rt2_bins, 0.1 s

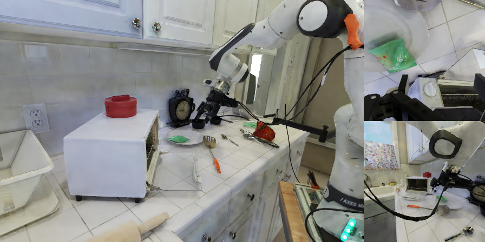R 530 -244 135, 36 46 -81, -65 74 13, 87. Camera 332 655 418, 29 -91 -29, -95 -32 4

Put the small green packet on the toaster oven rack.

0 142 129 119 130 122 139 2
